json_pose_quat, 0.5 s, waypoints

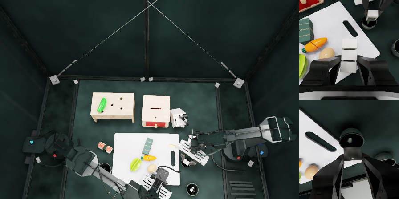R -72 -202 66, -25 18 -95, -55 -83 -1, 29. L -159 -70 89, 55 -33 -77, -53 -85 -2, 30. Camera -293 -18 1300, 41 1 -91, 2 -100 0
{"right": {"position": [-0.072, -0.202, 0.066], "rotation": [0.048, -0.946, 0.284, 0.149], "gripper": 0.029}, "left": {"position": [-0.159, -0.070, 0.089], "rotation": [0.085, 0.903, -0.260, 0.330], "gripper": 0.030}}

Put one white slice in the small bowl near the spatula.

{"right": {"position": [-0.071, -0.204, 0.053], "rotation": [0.044, -0.946, 0.286, 0.145], "gripper": 0.018}, "left": {"position": [-0.160, -0.070, 0.089], "gripper": 0.018}}
